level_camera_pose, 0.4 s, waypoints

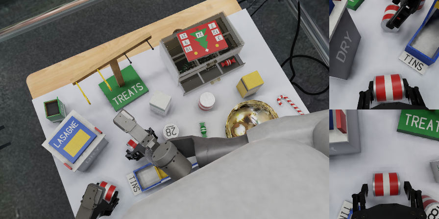R -80 961 165, -38 87 32, 64 0 77, 70. L -171 975 24, 27 71 65, 92 1 -39, 52. Camera 1012, 0 96 27, 100 0 0
R480740291462587532564500577070 L457744256527571565592501461052

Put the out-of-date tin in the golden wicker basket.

R479744292462586532564500577070 L458743256527571565592501461011
